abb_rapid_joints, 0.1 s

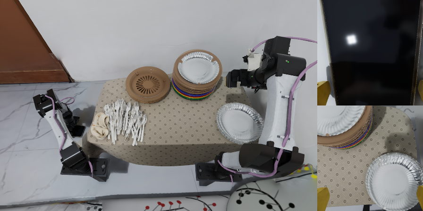R joints -12 77 99 -82 -7 -11, 283 -352 633, 50 2 -87, 2 -100 -1, 94. L joints 37 172 97 -11 -12 -46, 311 590 19, -7 20 -98, 99 -10 -10, 94. Camera -172 -28 1167, 53 1 -85, 4 -100 1
T_ROB_R: MoveAbsJ [-12.0,77.4,98.5,-81.9,-6.6,-11.1], vmax, fine, tool0;
T_ROB_R: g_MoveTo 94.4;
T_ROB_L: MoveAbsJ [37.5,171.6,96.6,-11.0,-11.7,-45.6], vmax, fine, tool0;
T_ROB_L: g_MoveTo 94.4;

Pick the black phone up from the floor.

T_ROB_L: MoveAbsJ [38.6,171.6,93.7,-6.1,-10.2,-44.6], vmax, fine, tool0;
